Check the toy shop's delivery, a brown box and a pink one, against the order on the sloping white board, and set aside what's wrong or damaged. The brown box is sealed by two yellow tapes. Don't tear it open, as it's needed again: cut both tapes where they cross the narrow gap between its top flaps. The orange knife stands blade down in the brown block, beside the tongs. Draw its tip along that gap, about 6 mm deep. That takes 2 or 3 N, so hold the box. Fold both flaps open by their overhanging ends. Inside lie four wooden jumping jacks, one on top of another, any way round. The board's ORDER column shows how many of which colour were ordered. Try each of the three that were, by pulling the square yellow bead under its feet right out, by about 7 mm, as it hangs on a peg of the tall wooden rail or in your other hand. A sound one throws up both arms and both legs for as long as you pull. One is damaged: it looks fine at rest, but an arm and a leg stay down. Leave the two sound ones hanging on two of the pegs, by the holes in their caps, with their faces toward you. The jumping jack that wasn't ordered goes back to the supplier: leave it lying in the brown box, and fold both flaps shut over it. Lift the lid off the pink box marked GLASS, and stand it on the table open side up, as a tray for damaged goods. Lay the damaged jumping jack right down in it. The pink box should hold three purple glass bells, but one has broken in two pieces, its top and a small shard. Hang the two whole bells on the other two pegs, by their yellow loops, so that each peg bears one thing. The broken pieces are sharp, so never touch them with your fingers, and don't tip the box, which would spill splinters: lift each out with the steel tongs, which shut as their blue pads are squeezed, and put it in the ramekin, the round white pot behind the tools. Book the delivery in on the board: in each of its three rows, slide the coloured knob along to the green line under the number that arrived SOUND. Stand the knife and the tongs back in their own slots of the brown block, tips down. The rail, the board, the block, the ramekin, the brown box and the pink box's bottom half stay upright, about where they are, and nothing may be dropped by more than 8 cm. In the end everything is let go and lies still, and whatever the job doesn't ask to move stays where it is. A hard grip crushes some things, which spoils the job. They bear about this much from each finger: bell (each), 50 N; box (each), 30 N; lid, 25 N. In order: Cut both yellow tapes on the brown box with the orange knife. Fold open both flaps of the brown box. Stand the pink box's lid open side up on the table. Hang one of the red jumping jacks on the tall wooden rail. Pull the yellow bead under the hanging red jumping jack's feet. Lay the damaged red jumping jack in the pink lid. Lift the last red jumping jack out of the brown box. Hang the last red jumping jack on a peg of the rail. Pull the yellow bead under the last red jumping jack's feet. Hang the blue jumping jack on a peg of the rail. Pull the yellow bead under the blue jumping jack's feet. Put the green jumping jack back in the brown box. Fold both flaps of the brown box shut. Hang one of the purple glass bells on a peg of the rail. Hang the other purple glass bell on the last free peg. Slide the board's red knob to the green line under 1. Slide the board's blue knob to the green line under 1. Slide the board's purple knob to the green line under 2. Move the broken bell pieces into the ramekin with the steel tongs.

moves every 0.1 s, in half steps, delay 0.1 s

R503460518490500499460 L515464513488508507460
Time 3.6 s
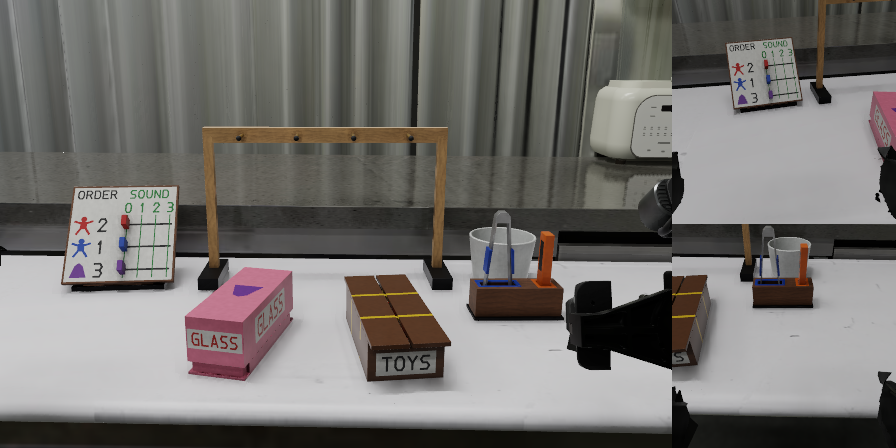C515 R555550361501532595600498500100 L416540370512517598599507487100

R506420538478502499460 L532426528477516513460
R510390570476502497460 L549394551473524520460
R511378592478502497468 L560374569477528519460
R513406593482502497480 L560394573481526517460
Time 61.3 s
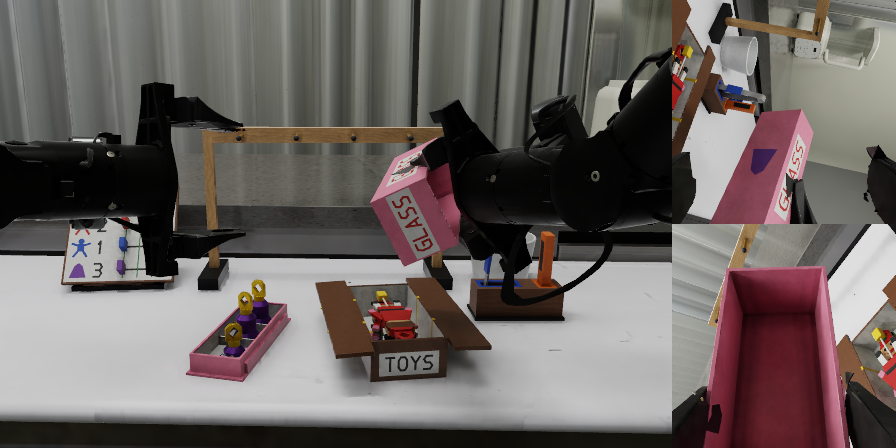C515 R522534399463522590549587499065 L475530391568513572500402518087

R581532510503512446500
R583532509501512448500
R583534509499510448500
R583534509497510446500
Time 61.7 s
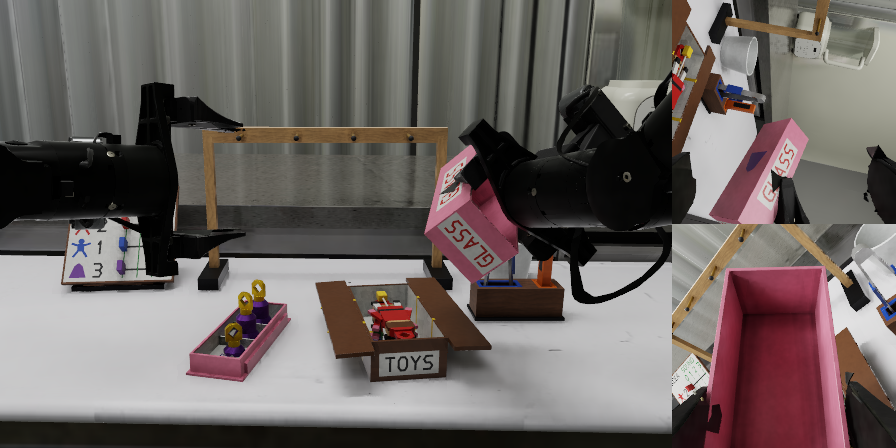C515 R536536401476527593571570498065 L475530391568513572500402519087

R583534507495510446500
R585534507491510446500
R585534509489510449500
R585532513487508449500
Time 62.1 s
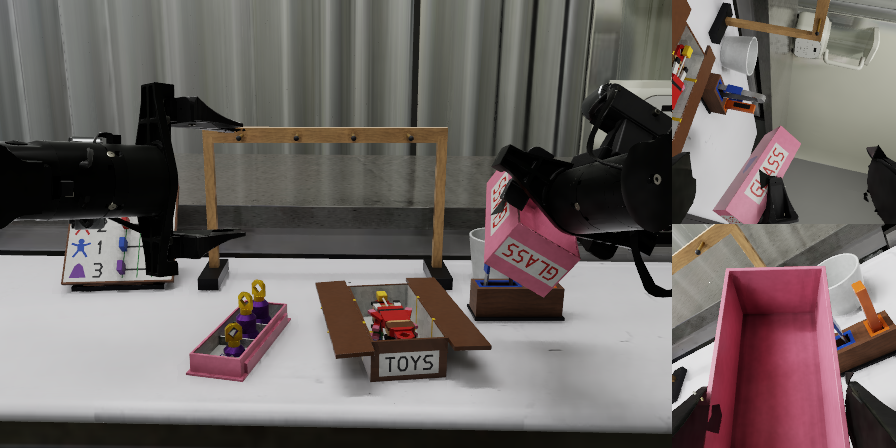C515 R549539402489532594588547494065 L475530391568513572500402519087

R585532515485506449500
R585534515483506451500
R585542513479504451500
R585548513477504453500
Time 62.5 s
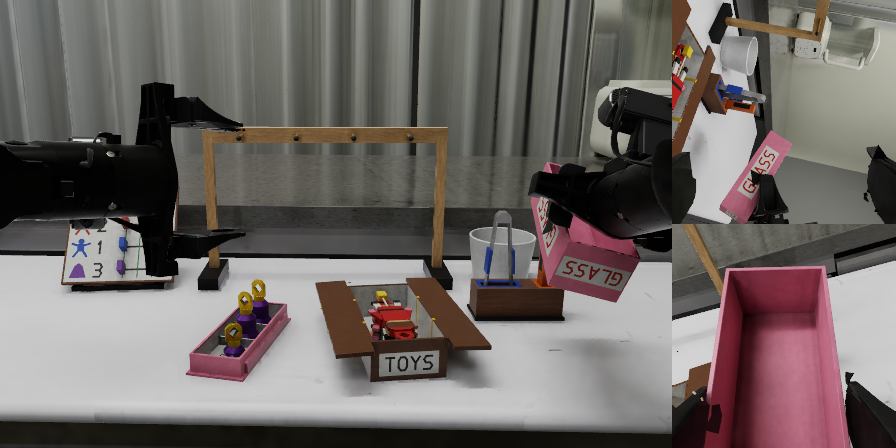C515 R564543404503539592598517489065 L475530391568513572500402519087

R579564510474504463500
R571576508471504476500
R560578507471506486500
R544588504470506496500
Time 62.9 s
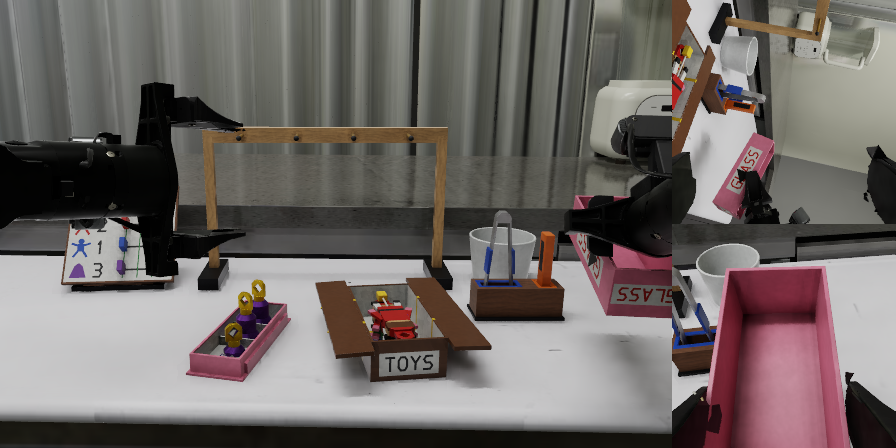C515 R574550406511547587599500488065 L475530391568513572500402519087

R530590502472506502500
R522586499474506507500
R520574497478508507500
R518554495484508507500
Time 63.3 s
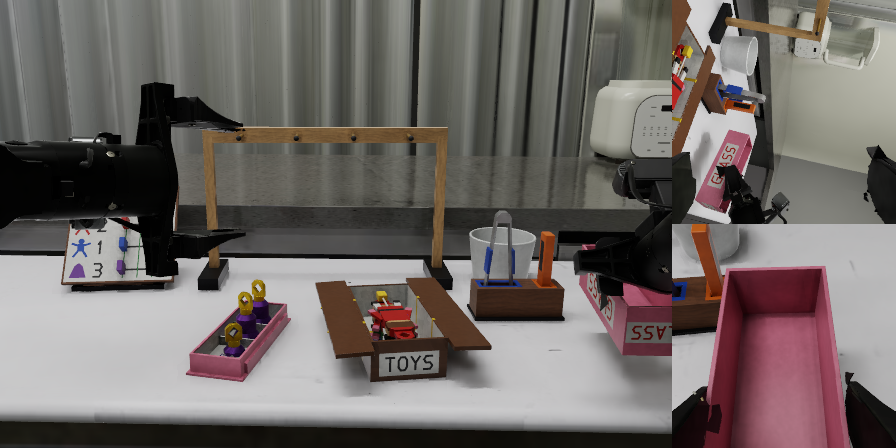C515 R577562407512558580599497488065 L475530391568513572500402519087

R512544495488506505500
R512540495490506505500
R510536495492506504500
R510532497496506504500
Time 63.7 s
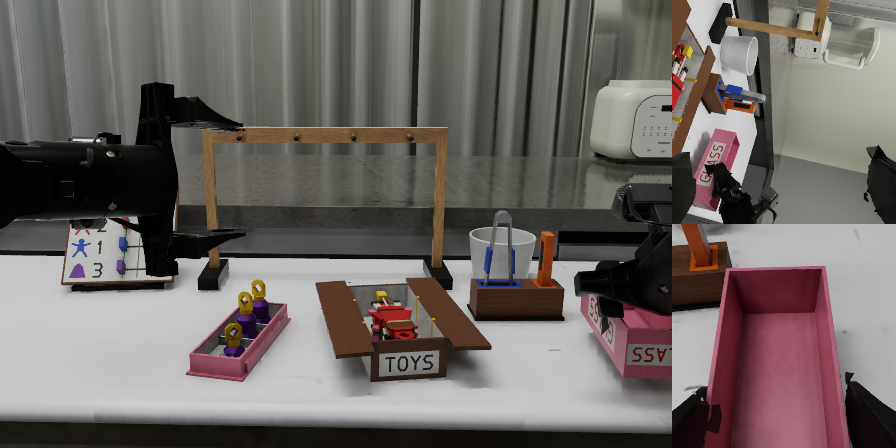C515 R578569406511564576599498487065 L475530391568513572500402519087

R510526497498506502500
R510526495498506502500
R510528493496506502500
R508528492496506502500
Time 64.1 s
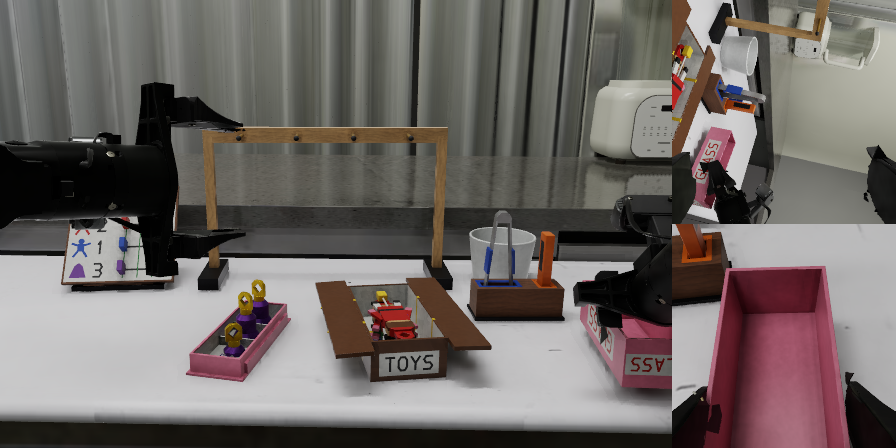C515 R578572407511563577599498487065 L475530391568513572500402519087

R507524490496506502500
R505518490496504502500
R503516490496504502500
R503514488496504504500
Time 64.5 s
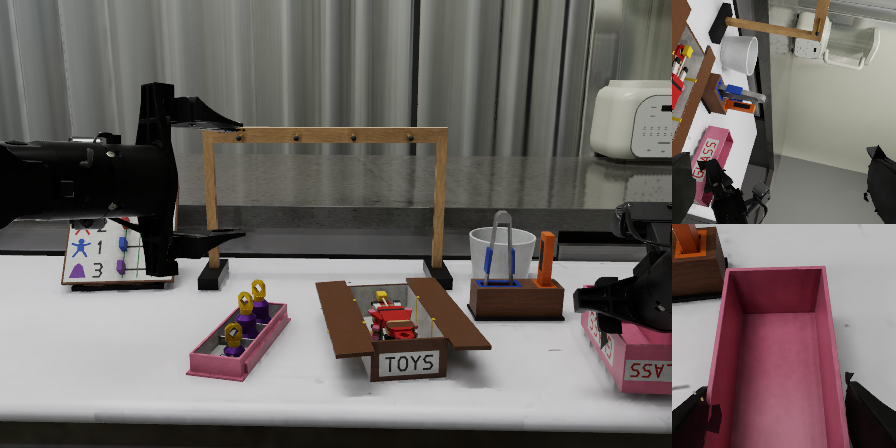C515 R579573408512563577599498487065 L475530391568513572500402519087

R503514488496504504500
R503514488496504504500
R503512490496504502500
R502508492
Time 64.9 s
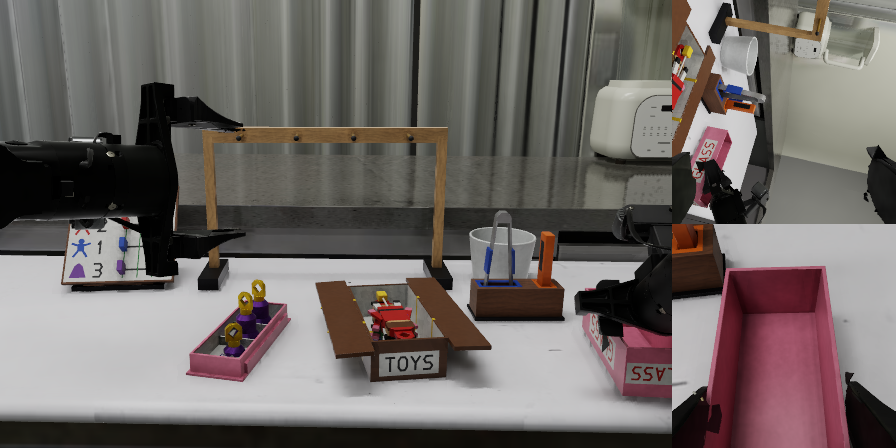C515 R579574407512564576599498486065 L475530391568513572500402519087

R502504496
R500502498
R500502498
hold
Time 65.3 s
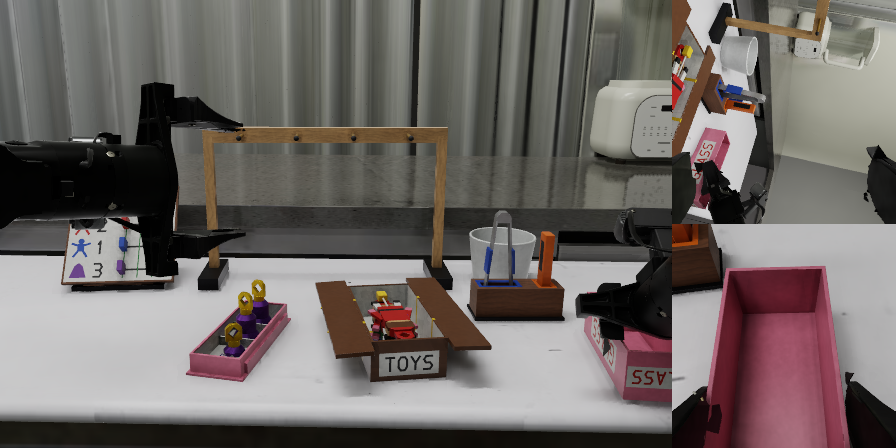C515 R579575406512564576599499485065 L475530391568513572500402519087

hold
hold
hold
R500500500500500500523
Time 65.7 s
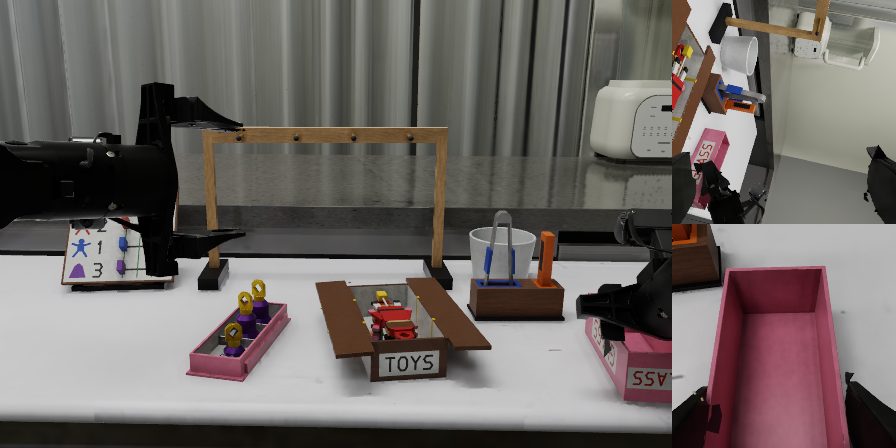C515 R579575406513564575599499485065 L475530391568513572500402519087

R500500500500500500523
R500500500500500500514
hold
hold
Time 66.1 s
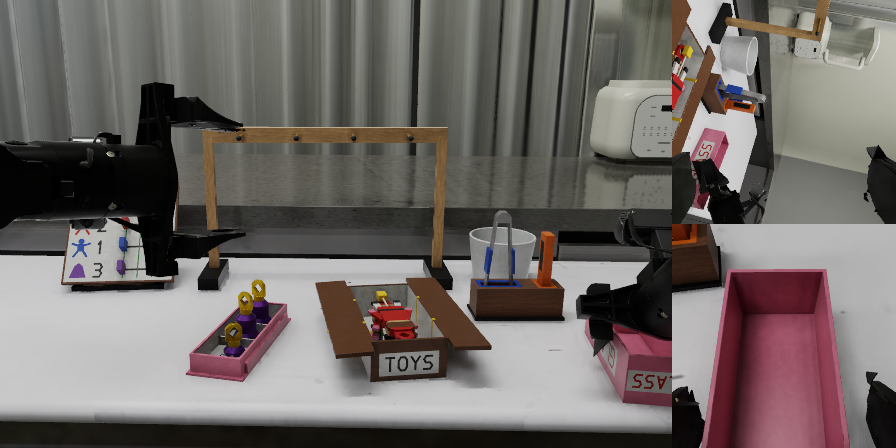C515 R579575406513564575599499485087 L475530391568513572500402519087

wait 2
R497474490 L520512505495506516495
R495448480 L543524512492512533495
R494430472498500502500 L557532517490514545493
R492428466 L563536519491516549493
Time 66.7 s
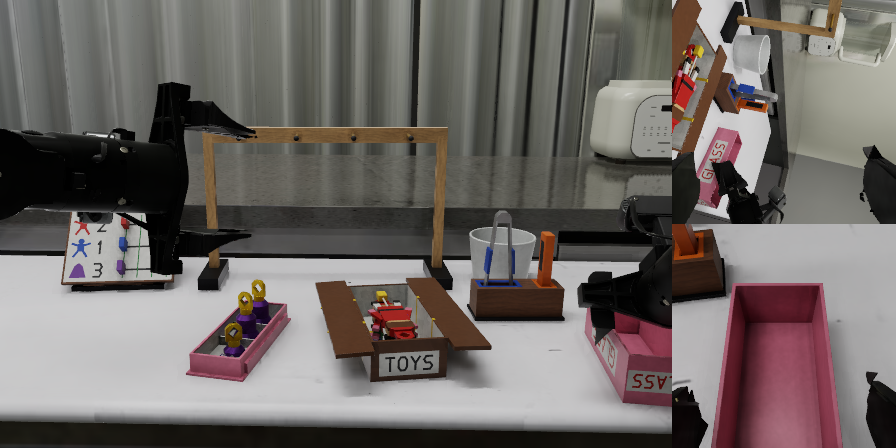C515 R579569405513563577599498485087 L478532392569522569509403521082

R496456472 L561538517493518550493
R503480484 L559538517493518550493
R508496492 L557536515495518550493
R510500493 L555536515497516550493
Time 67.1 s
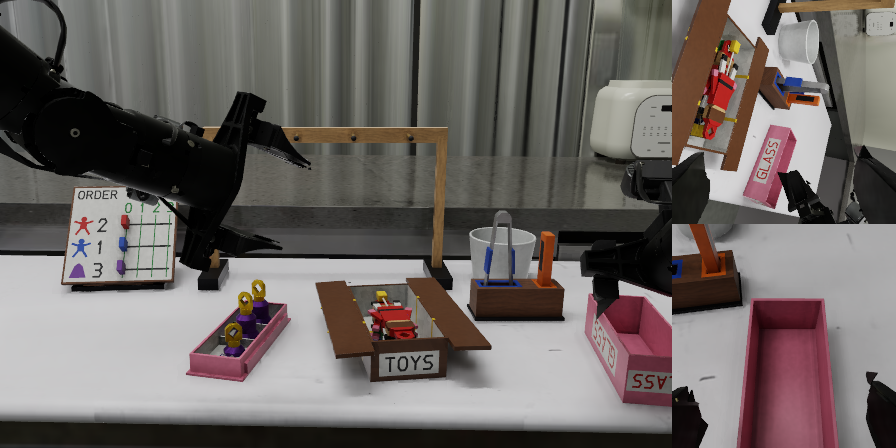C515 R577562402511564576599500486087 L487538395567543561536410524072

R510500495 L553534513499516550493
R510500495 L553534511499516550493
R506500498 L551532511501514552493
R504498500 L549530513503514552493
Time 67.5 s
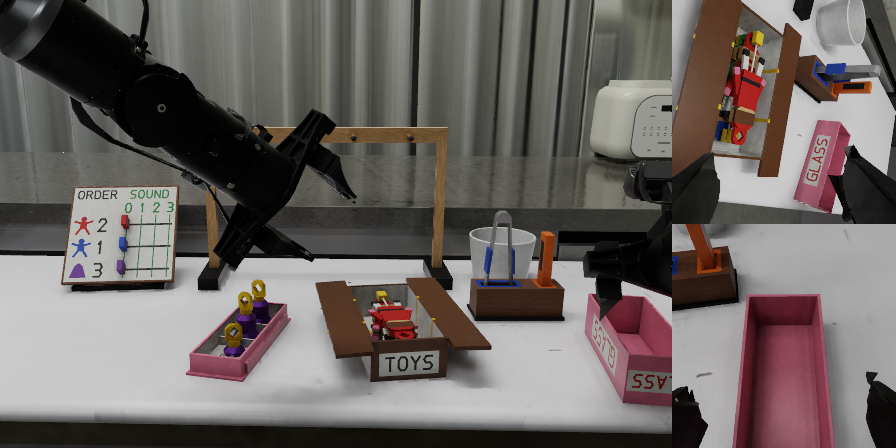C515 R578562401512565575599499485087 L496544398558560554561423520062

R502498502 L543528516503510554493
R502498502 L541526514503510554493
L537526512505508556495
L535526512507508556500
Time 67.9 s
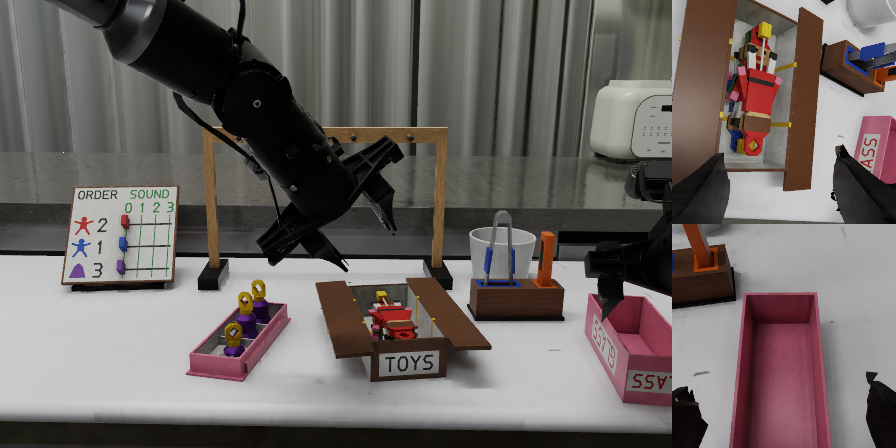C515 R578562401512565575599499485087 L506550402544574551580442515052

L529528514509504556500
L523526515509502556500
L507510510508500542500
L496506506508498540500
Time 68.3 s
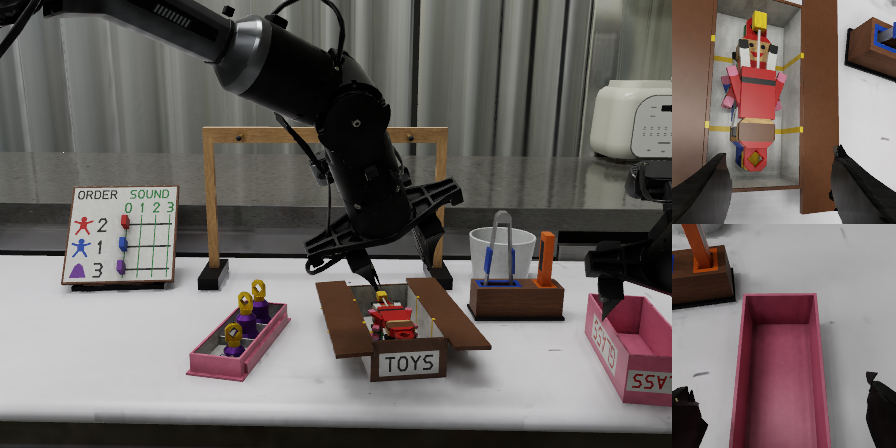C515 R578562401512565575599499485087 L514558404526582551593464510050

L492502506510496538500
L490502507510496539500
L484492505508496532500
L478486503508496528500
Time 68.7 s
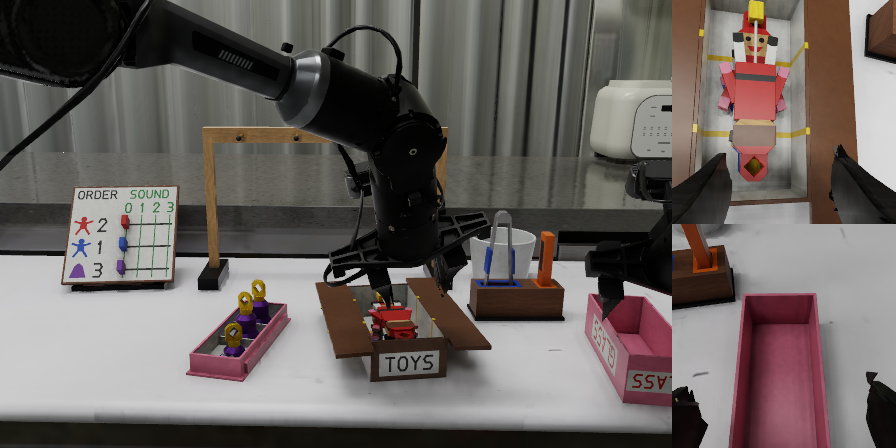C515 R578562401512565575599499485087 L517564405514584553597478509050

L474480503509494526500
L472480504509494526500
L472480504509492526500
L472478504509492526500
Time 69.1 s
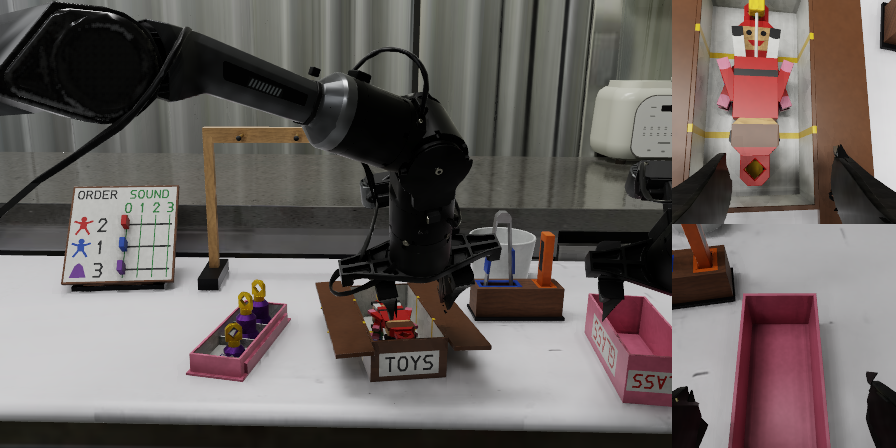C515 R578562401512565575599499485087 L518567405506584554599487509050

L472476504510492528500
L470470504509494524500
L468464502509494520500
L466458502509494514500
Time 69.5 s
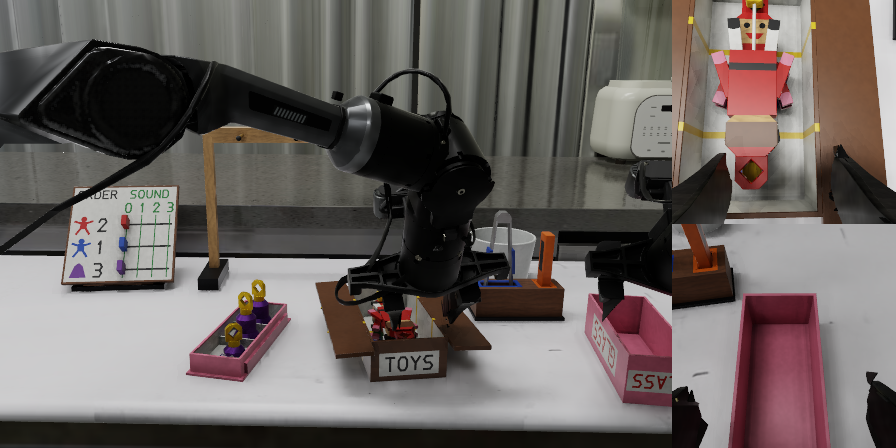C515 R578562401512565575599499485087 L519571405500584554599494509050

L468454504509494512500
L468454504507494512500
L468454502507494512500
L470458502507494510500
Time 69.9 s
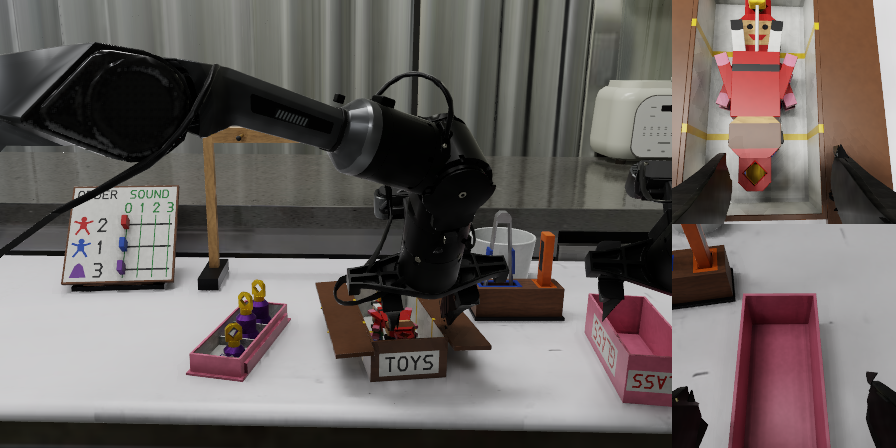C515 R578562401512565575599499485087 L518570406498583555599496509050

L478464501504494506500
L486480499502496506500
L490496499
L496500498
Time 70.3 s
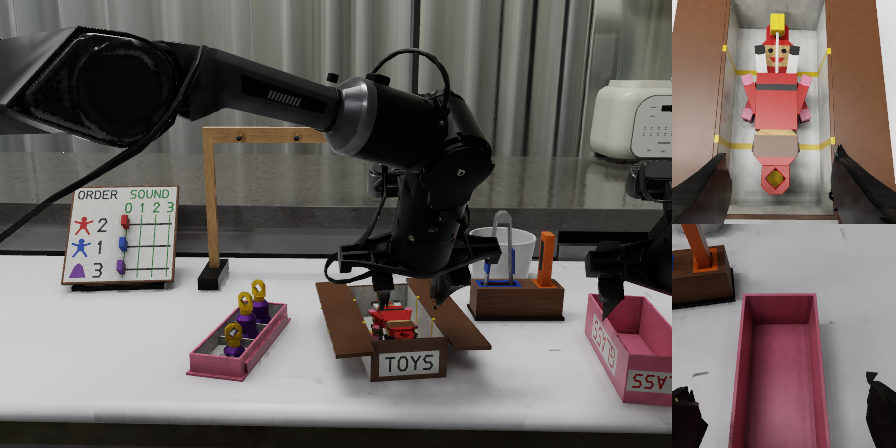C515 R578562401512565575599499485087 L515565406494582557599499511050

hold
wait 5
L497520512
L495534520500498500500
L495544526
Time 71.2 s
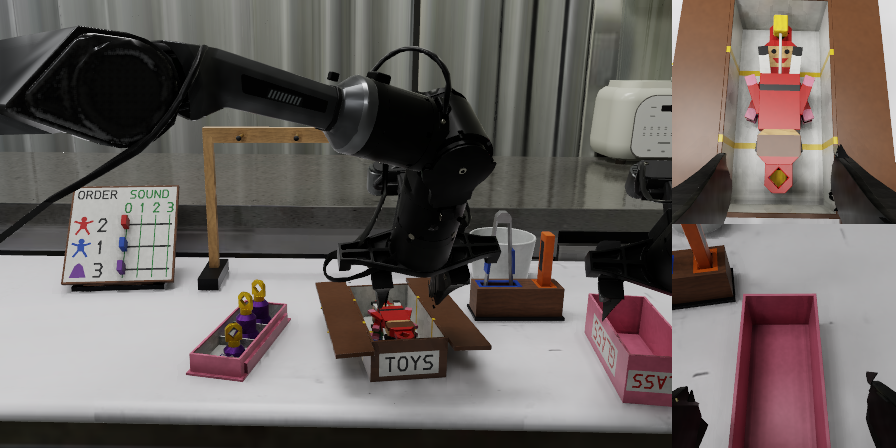C515 R578562401512565575599499485087 L515565406494582557599500511050

L495548526
L493542524
L495530518
L497526516
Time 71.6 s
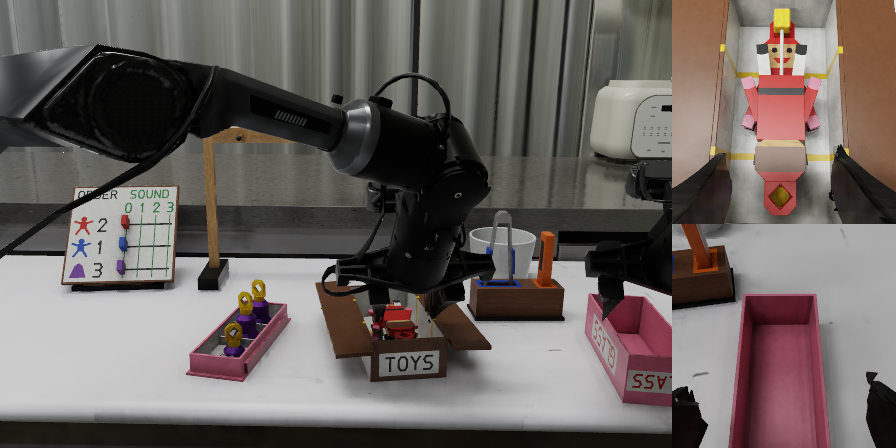C515 R578562401512565575599499485087 L515570409493582557599501511050

L497526514
L497526514
L497526516
L497528516
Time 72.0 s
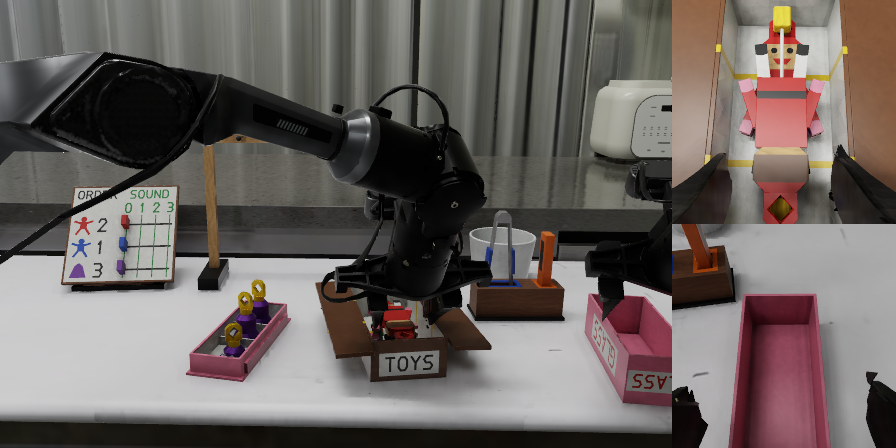C515 R578562401512565575599499485087 L514572410493582557599501511050

L497526514
L499520512
L498514508
L500510508
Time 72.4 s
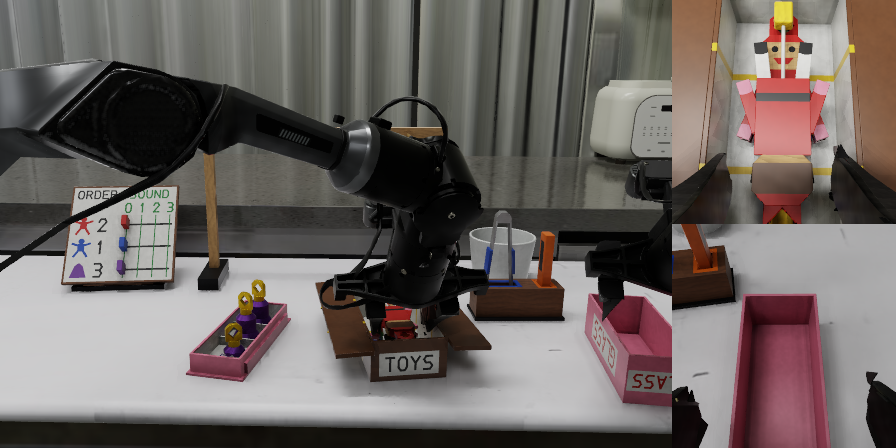C515 R578562401512565575599499485087 L514574411493582557599501511050

L500508508
L498508506
L500506506
L500504504
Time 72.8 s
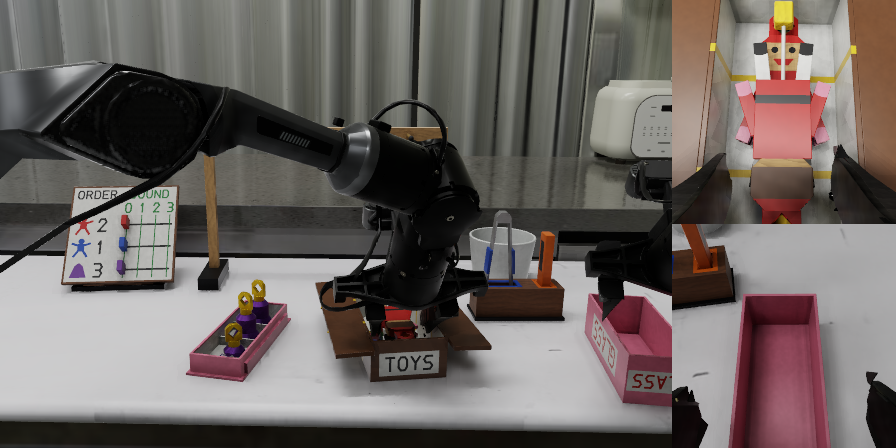C515 R578562401512565575599499485087 L514575412493582557599500512050

L498504500
L500502500498498500492
L500502498498498500492
L500500498500498500485
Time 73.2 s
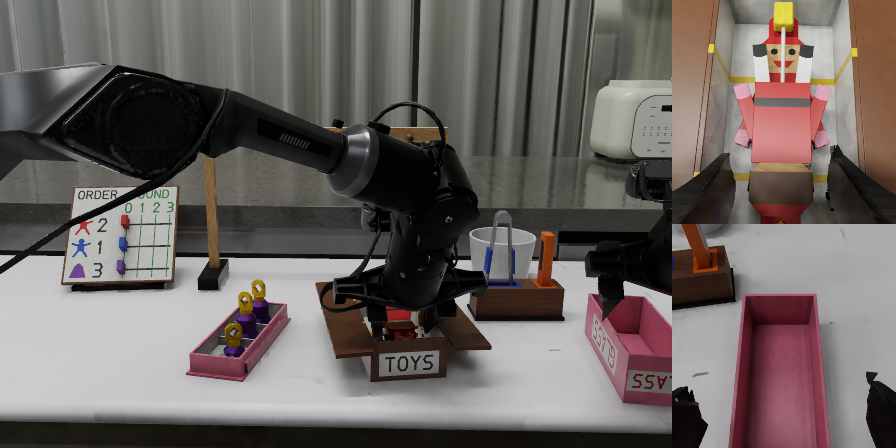C515 R578562401512565575599499485087 L514575412493582557599500512045

L500500498500500500485
L500498498500500500485
L500500498498500500485
L498500498498500500485
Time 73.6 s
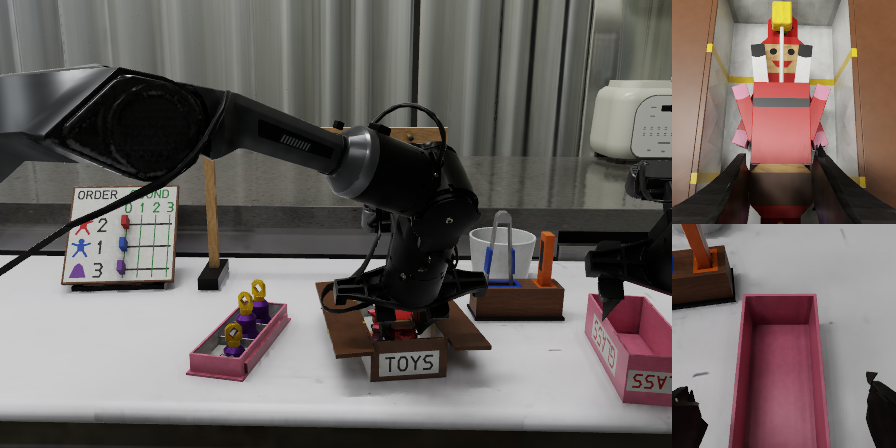C515 R578562401512565575599499485087 L514576412493582557599499512030

L500498498500500500492
L500500498500500500492
L500500498500500500492
hold
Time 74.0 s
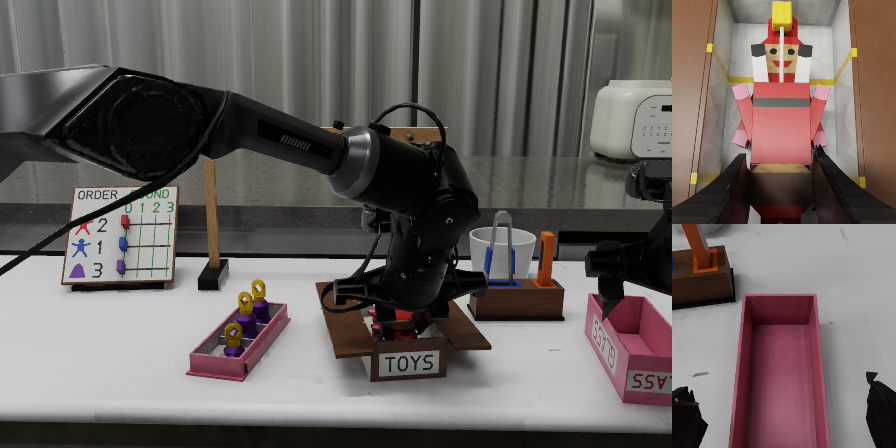C515 R578562401512565575599499485087 L514576412493582557599499512030

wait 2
R474486493506488496495 L500478494
R447474487514476491495 L501458490
R439472483513474489493 L499452490
R431474480513470487493 L493430486496502494490
R427472478515468487493 L487416481493502488490
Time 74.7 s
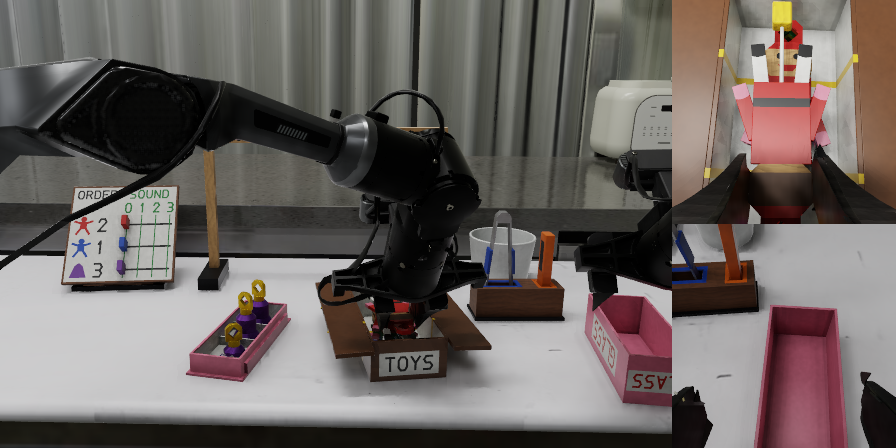C515 R573558400508559580600496493080 L514572411493582556599499513030

R435476480515472489493 L485420481493502488490
R429472478517468487493 L485432481485500483490
R423468476519466485493 L483444483477498479490
R439476481515472489493 L485462489479500481490
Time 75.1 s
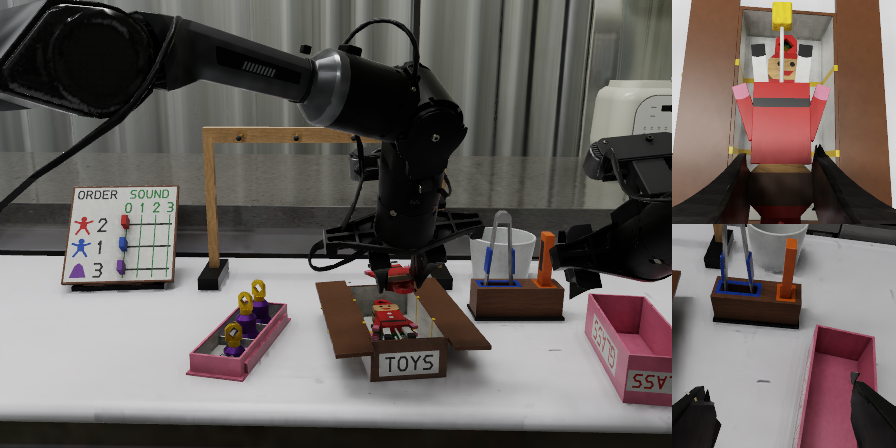C515 R563552397499551586599489508070 L513560408501586551599492513030

R435478480515470489493 L485462485477500479490
R429474476517468489493 L487458481474500473490
R439480479516472491493 L495466484481500477490
R437478479518470491493 L495462484478500473490
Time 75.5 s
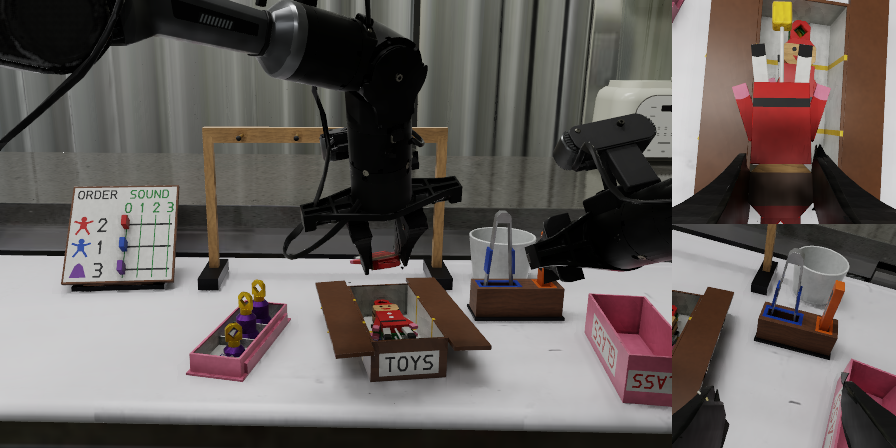C515 R553547395488542590596481521060 L508554405508592539597484517030

R429474478519468489493 L493458480476500469490
R441482481516474491493 L497468484480502473490
R437478479516472491493 L497462484480500469490
R433474478520470493493 L497460480478500465490
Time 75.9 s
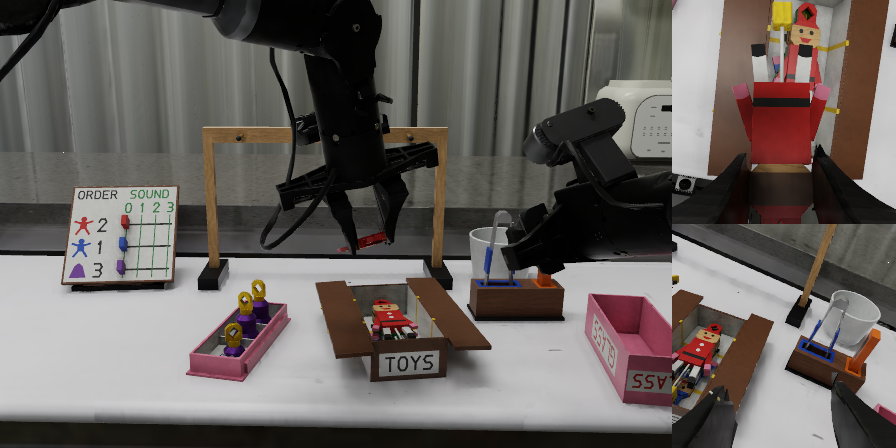C515 R544542392477533591590472533050 L505548402518594529595475521030

R445480481514474497493 L503468484482500469490
R439478479516472495494 L501464482480498465490
R431474476518468493500 L497460482478496461490
R443482479514474495500 L503468484482496467490
